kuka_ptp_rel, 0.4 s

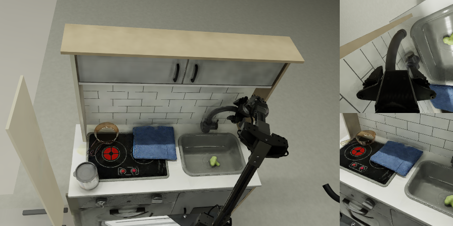R joints -31 25 1 30 41 66, 402 -174 149, 52 6 -85, -78 45 -44, 54. Camera -198 252 887, 61 -20 -76, -12 -98 15

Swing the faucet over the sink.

PTP_REL {A1 1.56, A2 -5.98, A3 9.79, A4 -1.31, A5 -2.81, A6 15.47}
GRIP(55.8)
